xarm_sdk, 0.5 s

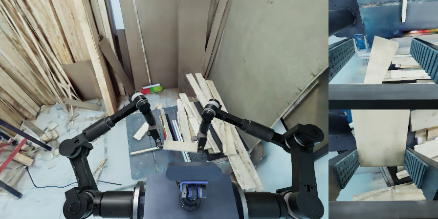R 374 -123 210, 0 0 -100, 99 -13 0, 60. L 389 123 277, 1 -17 -98, 99 16 -2, 79. Camera -127 66 1237, 62 3 -78, 1 -100 -3
right.set_servo_cartesian([373.8, -122.8, 209.9, -179.8, 0.3, 82.4])
right.set_gripper_position(604)
left.set_servo_cartesian([388.7, 123.2, 276.9, -179.1, 10.1, 99.5])
left.set_gripper_position(797)

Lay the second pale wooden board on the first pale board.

right.set_servo_cartesian([369.7, -79.8, 209.9, -179.7, 0.3, 94.2])
right.set_gripper_position(484)
left.set_servo_cartesian([360.3, 96.9, 276.9, -179.6, 10.1, 94.6])
left.set_gripper_position(849)
